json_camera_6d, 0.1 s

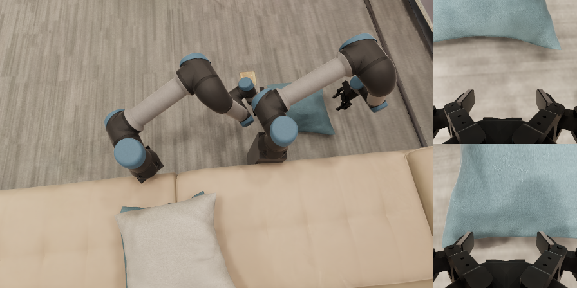R 785 -269 1498, -38 39 84, -3 -91 41, 85. L 265 -231 1479, 37 33 87, 3 93 -37, 85. Camera 1534, 0 -30 -95
{"right": {"position": [0.785, -0.269, 1.498], "rotation": [-0.926, -0.131, -0.353, -0.027, -0.912, 0.410], "gripper": 0.085}, "left": {"position": [0.265, -0.231, 1.479], "rotation": [0.928, -0.162, -0.335, 0.028, 0.928, -0.371], "gripper": 0.085}}

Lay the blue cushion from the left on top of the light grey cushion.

{"right": {"position": [0.805, -0.271, 1.515], "rotation": [-0.920, -0.118, -0.374, -0.038, -0.922, 0.385], "gripper": 0.085}, "left": {"position": [0.283, -0.239, 1.496], "rotation": [0.925, -0.165, -0.342, 0.035, 0.934, -0.356], "gripper": 0.085}}
